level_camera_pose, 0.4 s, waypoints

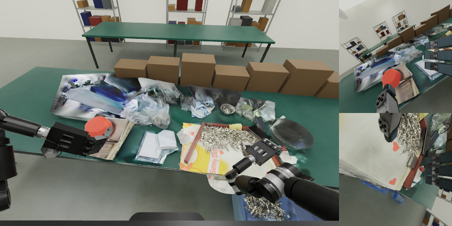R 562 848 496, 16 99 4, -98 16 14, 114, tips -111 -41 144, -161 -173 131, -137 -196 130, -109 -214 123. L -412 567 435, -30 34 89, 95 3 31, 114, tips -112 41 144, -161 174 130, -136 197 129, -109 215 122. Base. Camera 951, 1 70 72, 100 -1 0
R641712374516599504402516514114t500500500i500500500m500500500r500500500 L397642359470534589595503531114t500500500i500500500m500500500r500500500 B500500500

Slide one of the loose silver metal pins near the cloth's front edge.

Ri501501500m501501500 L397642359470534589595502531114i501499500m501499500 B519508502
